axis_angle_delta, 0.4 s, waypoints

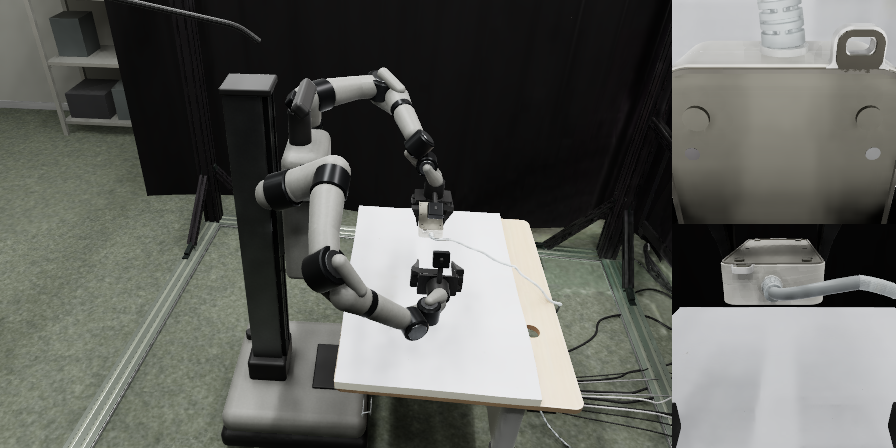R 403 -125 132, 1 100 0, 100 -1 0, 89. L 397 33 163, -1 -5 -100, -100 1 1, 69. Base. Camera 220 -1313 1066, -6 82 -56, 100 7 0

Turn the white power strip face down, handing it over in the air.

right position: 0.0 0.0 0.0; gripper: 9.0
left position: 0.0 -0.2 0.1; rotation: 0.99 -0.11 -0.08 2.1; gripper: 5.0
